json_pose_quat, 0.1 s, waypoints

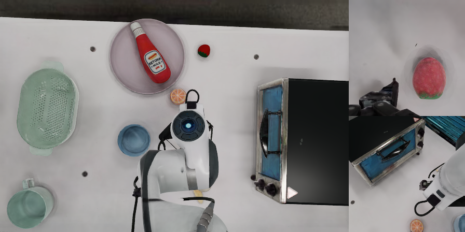R 441 -72 59, -12 -13 -98, 73 -68 0, 83. Camera 499 29 1055, 4 -3 -100, 2 -100 3
{"arm": {"position": [0.441, -0.072, 0.059], "rotation": [0.035, 0.913, 0.399, -0.080], "gripper": 0.083}}

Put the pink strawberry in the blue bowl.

{"arm": {"position": [0.436, -0.079, 0.017], "rotation": [0.031, 0.918, 0.387, -0.084]}}
